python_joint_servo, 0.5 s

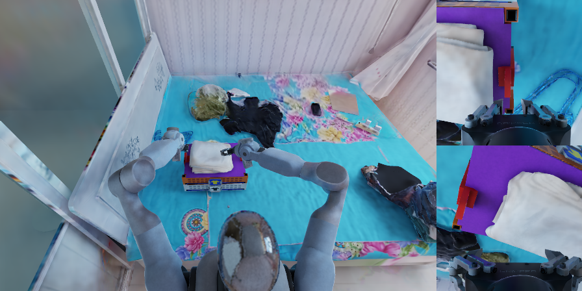R joints 51 64 -85 83 -48 25 -30, 712 -9 287, 66 28 -69, -38 92 1, 103. L joints -70 -67 127 -71 20 -33 15, 720 265 261, 50 -1 -86, -1 100 -1, 31. Camera -120 66 1236, 67 -1 -74, -2 -100 0
right.servo_j([0.898, 1.121, -1.488, 1.446, -0.840, 0.439, -0.516])
right.gripper.move(0.103)
left.servo_j([-1.214, -1.173, 2.215, -1.231, 0.345, -0.584, 0.267])
left.gripper.move(0.031)

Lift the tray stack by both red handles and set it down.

right.servo_j([0.858, 1.073, -1.486, 1.478, -0.671, 0.262, -0.849])
right.gripper.move(0.031)
left.servo_j([-1.206, -1.189, 2.212, -1.216, 0.340, -0.593, 0.271])
left.gripper.move(0.030)
